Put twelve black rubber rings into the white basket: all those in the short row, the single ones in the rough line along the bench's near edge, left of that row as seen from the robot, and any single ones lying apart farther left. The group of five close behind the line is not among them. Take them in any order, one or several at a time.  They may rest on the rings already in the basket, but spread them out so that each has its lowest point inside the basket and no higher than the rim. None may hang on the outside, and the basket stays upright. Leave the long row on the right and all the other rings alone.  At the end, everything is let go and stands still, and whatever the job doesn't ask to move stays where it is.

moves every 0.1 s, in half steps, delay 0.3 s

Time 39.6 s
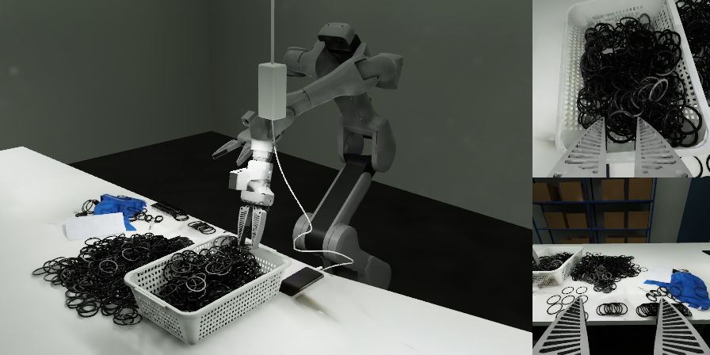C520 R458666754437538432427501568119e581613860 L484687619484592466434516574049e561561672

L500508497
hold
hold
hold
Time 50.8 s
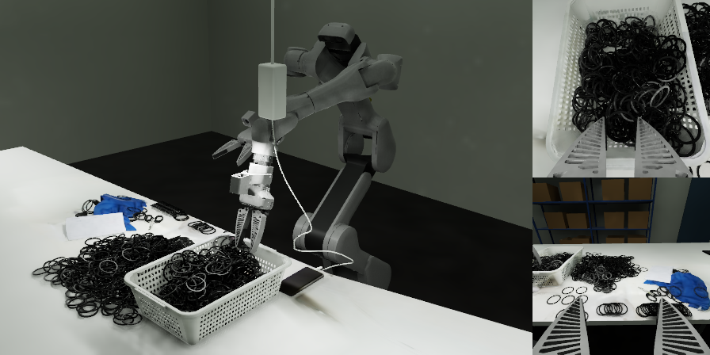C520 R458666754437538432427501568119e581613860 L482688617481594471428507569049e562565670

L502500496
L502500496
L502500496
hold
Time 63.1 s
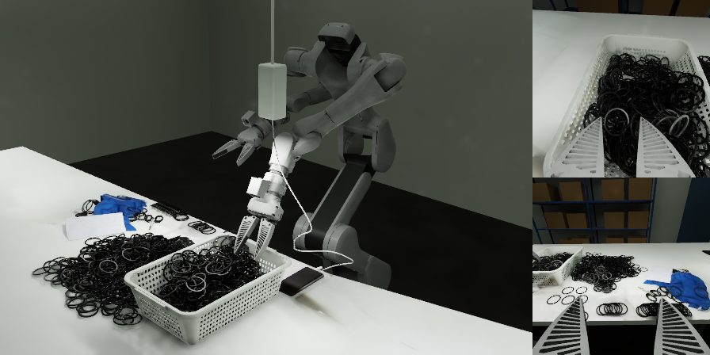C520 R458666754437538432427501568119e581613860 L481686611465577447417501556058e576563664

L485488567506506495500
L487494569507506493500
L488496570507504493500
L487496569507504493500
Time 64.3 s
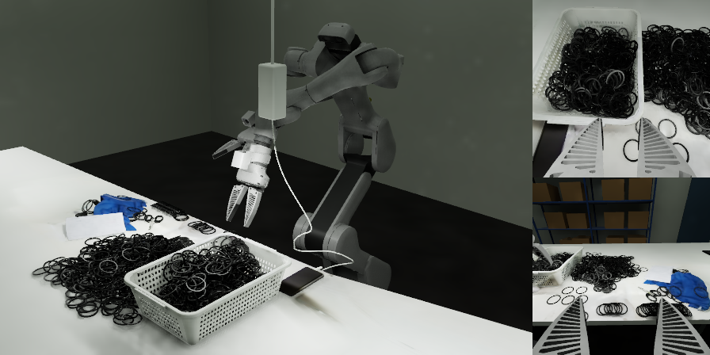C520 R458666754437538432427501568119e581613860 L474681650471588463424502565062e566553672

L491526565509506492500
L492532563509506492500
L493534561509504492500
L494538562509504492500
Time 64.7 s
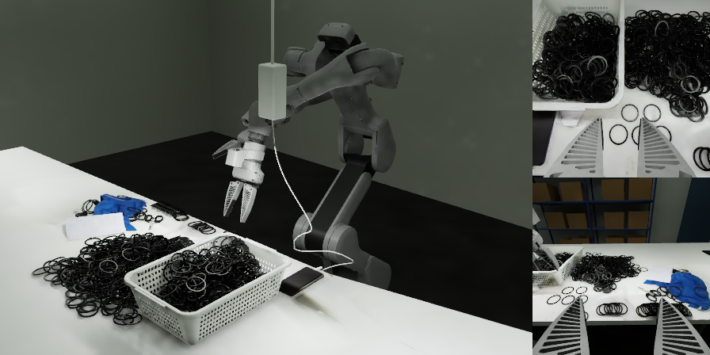C520 R458666754437538432427501568119e581613860 L471684663474591469426502568062e561554675

L493540561509506492500
L494540562510506491500
L492540563509504492500
L491540562509504492500
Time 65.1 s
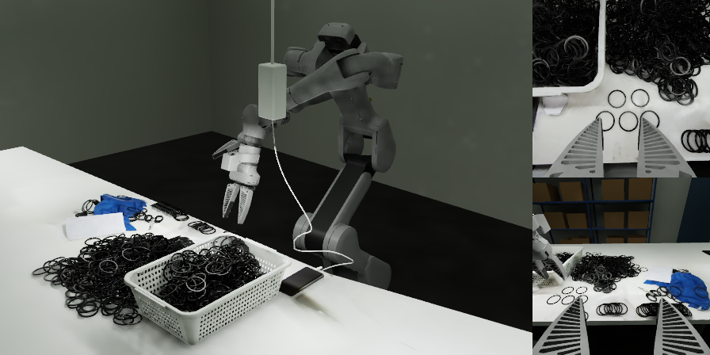C520 R458666754437538432427501568119e581613860 L469691675477594475429502571062e555559678

L492540563509504492500
L493538561509504492500
L494538562509506492500e477544516
L494538562507504493500e478546517
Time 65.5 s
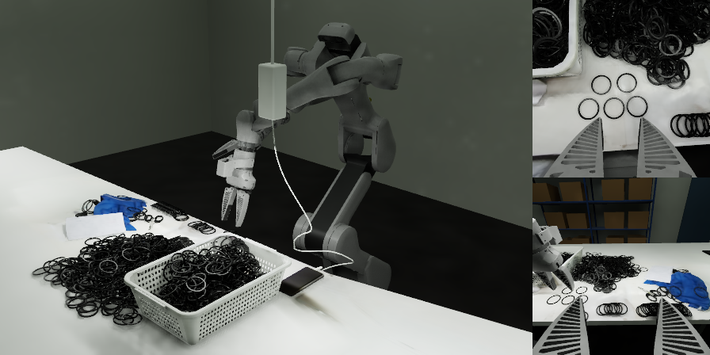C520 R458666754437538432427501568119e581613860 L467699686481596481432501573062e549565682

L497542554506504495500
L497526538504504496500
L494520529
L493520528503502497500
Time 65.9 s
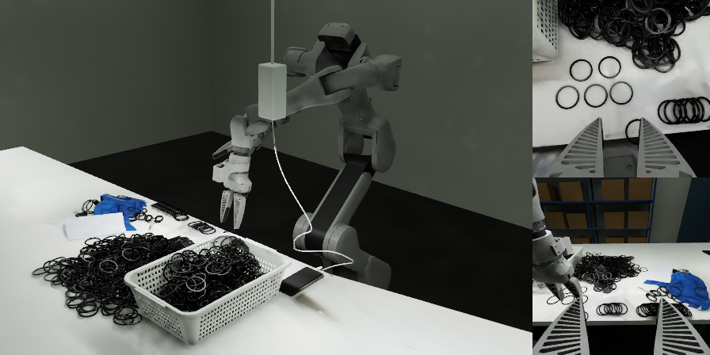C520 R458666754437538432427501568119e581613860 L466706697485598486434500575062e544571686

L496520528
L497516524503500497500
L498514518
L499512514e499520501
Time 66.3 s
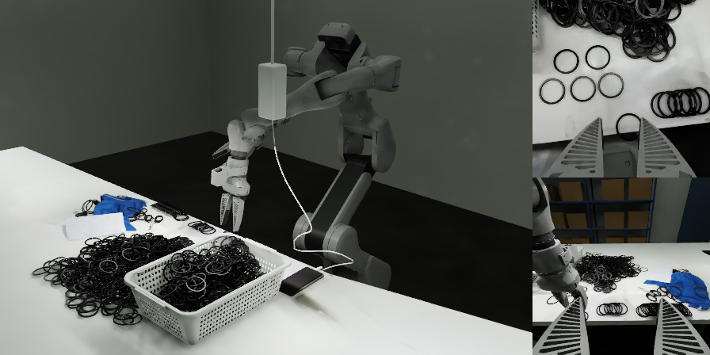C520 R458666754437538432427501568119e581613860 L465710702487598488435500576062e541575689

L501510513e500518497
L503512503
L501510499
L499510501
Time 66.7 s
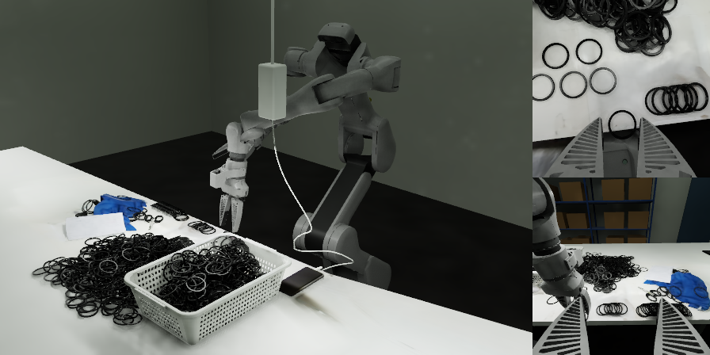C520 R458666754437538432427501568119e581613860 L464713706487599489435500576062e540578690

L498510504
L500506503
hold
hold
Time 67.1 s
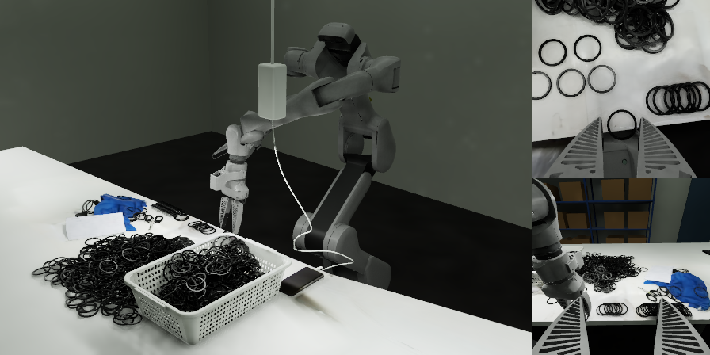C520 R458666754437538432427501568119e581613860 L464715706487599489435500576062e540580691

hold
L499506499
L499510499501502499500
L501512501
L501510501
L501510501500500500496
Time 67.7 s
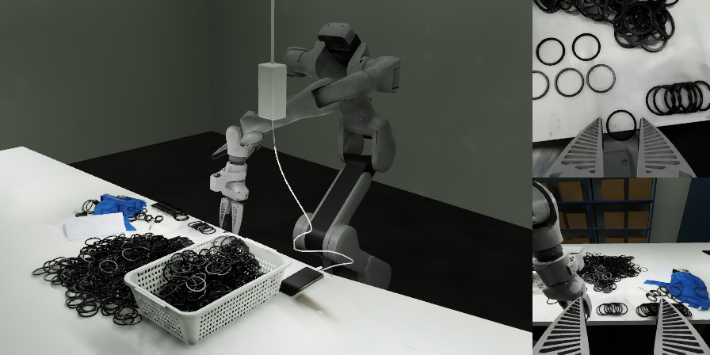C520 R458666754437538432427501568119e581613860 L464716706488599490435500576062e540581691

L501508501
L501504501
hold
hold
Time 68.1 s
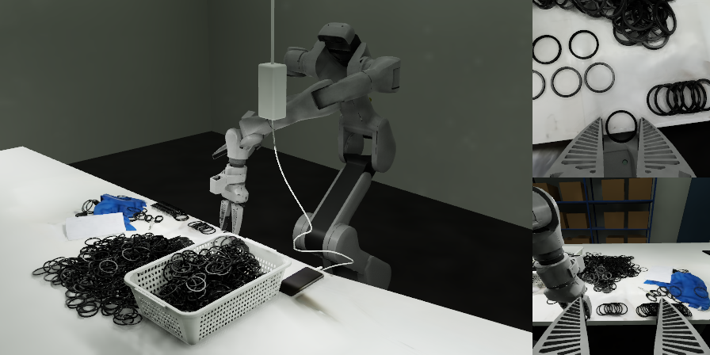C520 R458666754437538432427501568119e581613860 L465718706488599490436500577058e539582692

hold
L499500499500500500486
L500500500500500500486
L500500500500500500492
L500500500500500500492
L500500500500500500492
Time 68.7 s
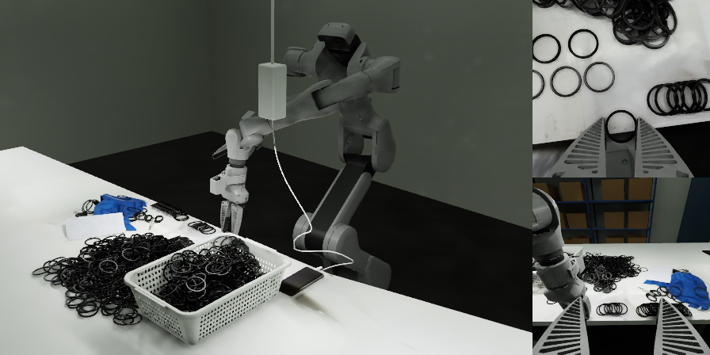C520 R458666754437538432427501568119e581613860 L464718706488599490435500576051e539582692

L500482497
L500464494
L506442468499498501490
L513432445498498504490
L515428421495496507490
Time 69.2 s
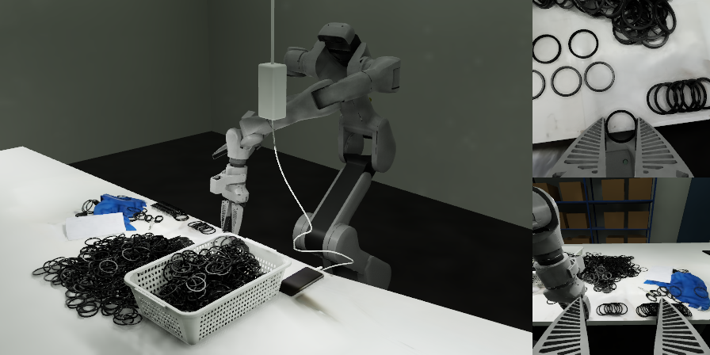C520 R458666754437538432427501568119e581613860 L465715705488599490436500577051e541580690

L516428407494496508490
L517430399492496510490
L518430398491496511490
L521430401491496511490
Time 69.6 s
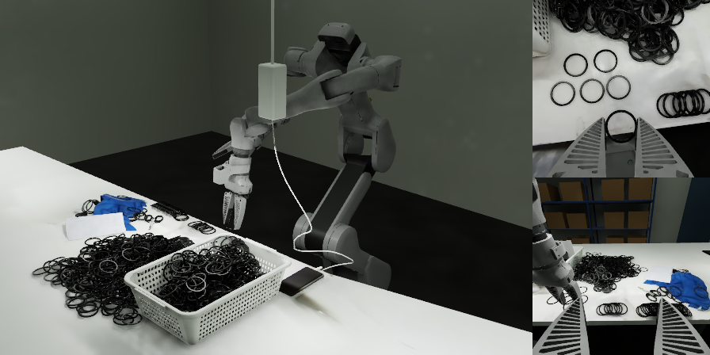C520 R458666754437538432427501568119e581613860 L468704695485598488435500576051e547572683

L518430400491496511490
L518430400489496512490
L521430403489498512490
L518440416492498510490
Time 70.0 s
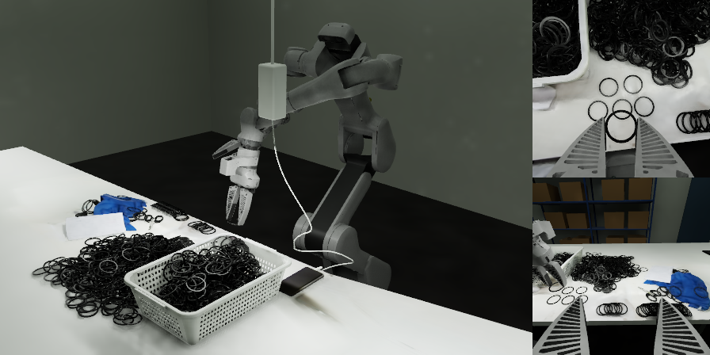C520 R458666754437538432427501568119e581613860 L472690673478596480434500575051e560561674

L515450427494496508490
L509470457496498504490e518470502
L511476458496498504490e515470505
L507468451495500507490
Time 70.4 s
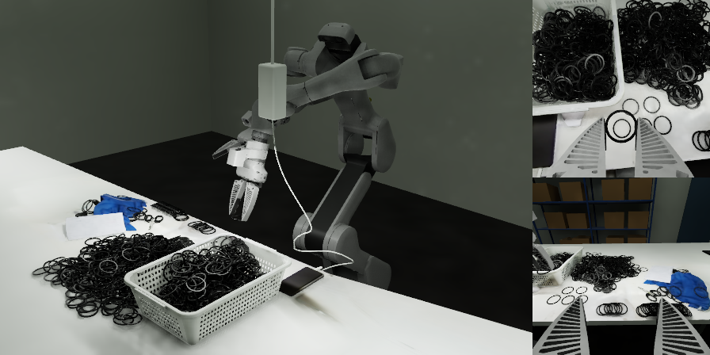C520 R458666754437538432427501568119e581613860 L475679656472592474432500574051e570554669

L510470437494498508490
L515478433495498507490
L515484436495498507490
L516488431494498505490
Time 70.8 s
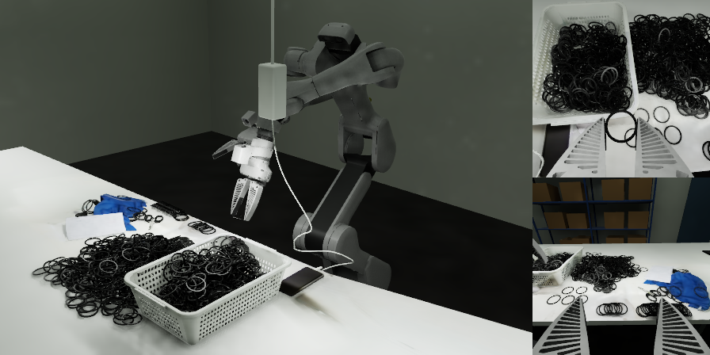C520 R458666754437538432427501568119e581613860 L477676648469591471432500573051e574551669

L518494433494498505490
L516500431497498506490
L516514437497496506490
L517528441496496504490
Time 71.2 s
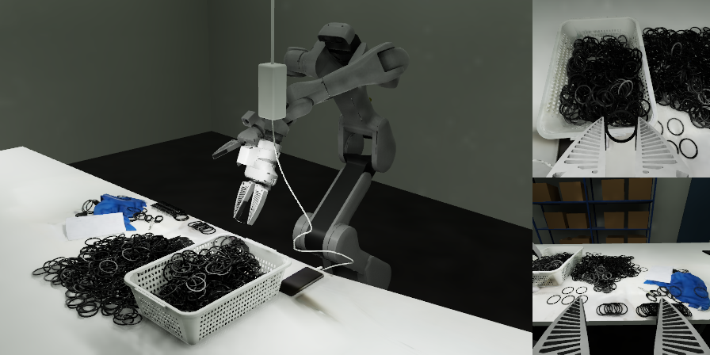C520 R458666754437538432427501568119e581613860 L480674633465588467432501573051e580551666

L510522467
L505524479498498504490
L503532479
L508538482499498501490
